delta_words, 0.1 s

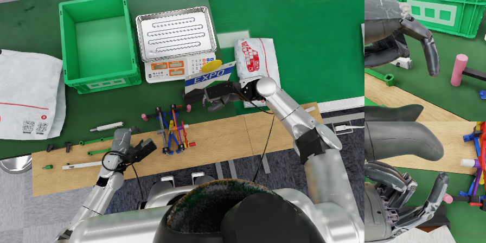R 91 801 235, -46 45 -77, -47 61 64, 18, tips 64 142 100, 66 140 131, 26 100 80, 23 99 84, 8 124 87. L -172 922 146, 42 83 37, 24 29 -93, 32, tips 41 -130 116, 23 -140 147, -11 -109 87, -17 -111 85, -26 -133 88. Camera 1008, 0 98 22, 100 0 0

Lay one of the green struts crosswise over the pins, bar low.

R right 0 tipaway 0 open 4t500500500i500499500r500500500 L left 65 down 10 near 5 tipnear 8 ccw 6 tipleft 9 open 3t500500500m500500500
